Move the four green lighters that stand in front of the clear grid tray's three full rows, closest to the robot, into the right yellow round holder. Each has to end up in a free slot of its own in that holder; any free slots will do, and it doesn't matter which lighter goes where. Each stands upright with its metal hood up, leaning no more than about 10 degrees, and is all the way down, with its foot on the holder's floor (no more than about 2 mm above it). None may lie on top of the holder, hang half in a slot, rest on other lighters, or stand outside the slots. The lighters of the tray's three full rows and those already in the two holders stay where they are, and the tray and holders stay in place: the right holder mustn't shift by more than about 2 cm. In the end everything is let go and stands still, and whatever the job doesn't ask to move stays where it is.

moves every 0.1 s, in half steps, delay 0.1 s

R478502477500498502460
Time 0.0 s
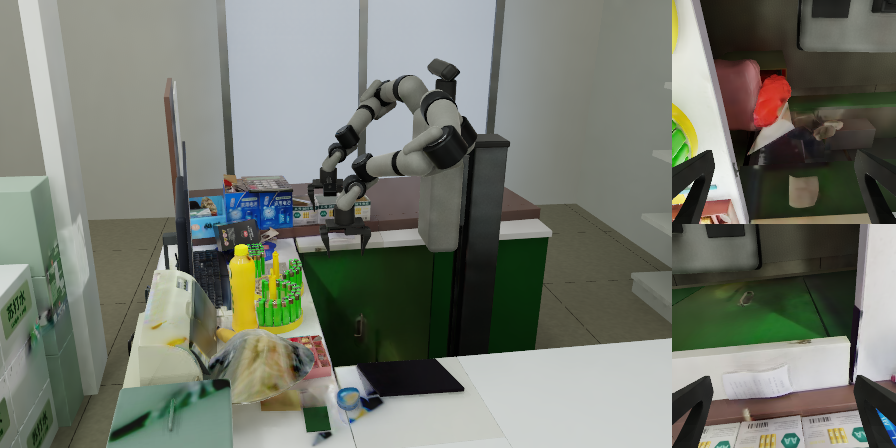C520 R492667748499600501400500493089e540580805 L506669654503600500599497513089e562580606

R456504459500498504460
R455502455500498504460
R450500456499498506460
R447502454500498504461
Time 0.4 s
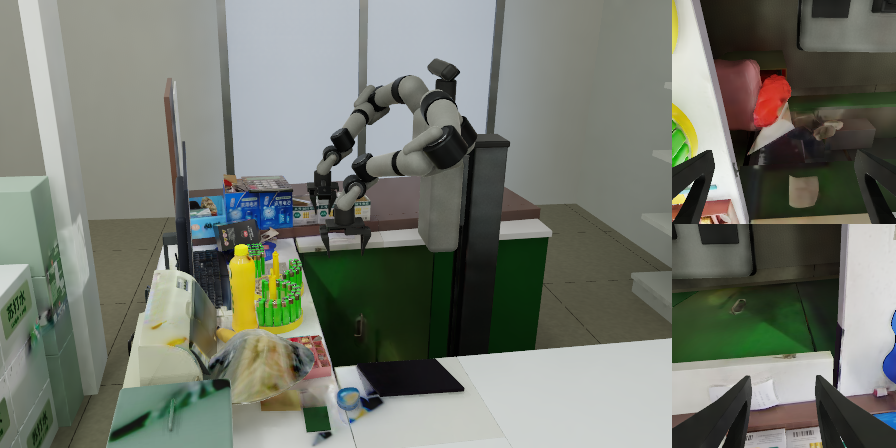C520 R487669741498600500400498491032e534584802 L506669654503600500599497513089e562580606

R441498449499496506476e450514458
R444498446499496506500e453512455
R442498445499496508500
R448504444499496506500
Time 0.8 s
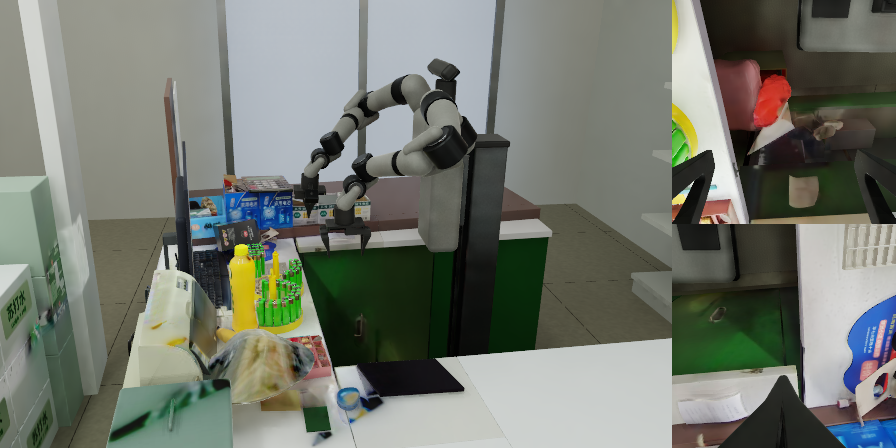C520 R476669731494600500401494489000e525588794 L506669654503600500599497513089e562580606

R448502446500496504500
R444500444500498504500
R442496443497496506500
R446496442497496506500
